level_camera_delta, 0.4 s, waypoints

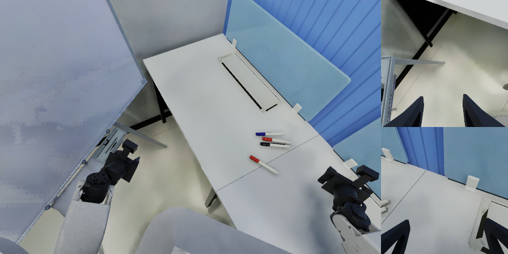R 534 661 178, 53 49 69, 79 -1 -61, 81. L -217 672 254, 20 70 69, 86 21 -46, 42. Base. Head 22 60. Camera 817, 0 87 49, 100 0 0

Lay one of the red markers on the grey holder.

R500500500500500500501 L640503565495513498501 B500500500
